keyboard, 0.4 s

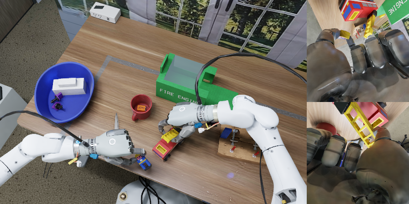R 58 903 324, -20 96 -21, 75 2 -66, 30, tips -57 -142 233, -54 -182 235, -23 -142 136, -2 -144 133, 17 -151 126. L -51 902 246, 51 86 10, 74 -49 46, 16, tips -75 151 216, -76 177 219, -45 148 126, -24 150 123, -4 157 116. Camera 1034, 0 89 46, 100 0 0

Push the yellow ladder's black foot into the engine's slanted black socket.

R> a1 r1 s1 z3 L> d5 r4 w2 i3 e2 j1 x16
